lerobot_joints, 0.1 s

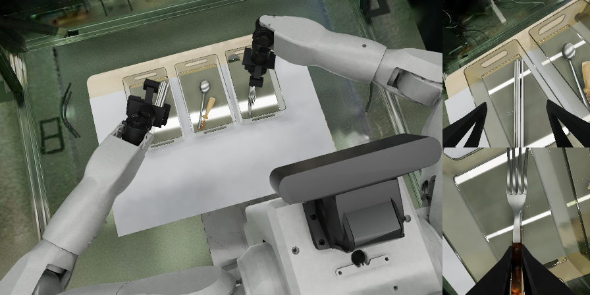R joints -56 -34 80 82 19 19 81, 559 -82 81, -19 8 -98, 41 91 -1, 13. L joints 14 66 -42 -116 61 39 -18, 526 276 146, 62 -19 -76, -47 -87 -17, 79. Camera 144 148 1124, 19 -5 -98, -26 -97 0
{"right_j1.pos": -56.2, "right_j2.pos": -34.1, "right_j3.pos": 79.6, "right_j4.pos": 81.8, "right_j5.pos": 18.6, "right_j6.pos": 19.0, "right_j7.pos": 80.5, "right_grip.pos": 14, "left_j1.pos": 13.7, "left_j2.pos": 66.1, "left_j3.pos": -42.2, "left_j4.pos": -115.8, "left_j5.pos": 60.8, "left_j6.pos": 38.9, "left_j7.pos": -18.4, "left_grip.pos": 87}

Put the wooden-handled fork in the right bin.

{"right_j1.pos": -55.6, "right_j2.pos": -33.1, "right_j3.pos": 80.2, "right_j4.pos": 79.8, "right_j5.pos": 19.6, "right_j6.pos": 20.5, "right_j7.pos": 79.0, "right_grip.pos": 0, "left_j1.pos": 13.7, "left_j2.pos": 66.1, "left_j3.pos": -42.2, "left_j4.pos": -115.8, "left_j5.pos": 60.8, "left_j6.pos": 38.9, "left_j7.pos": -18.4, "left_grip.pos": 89}
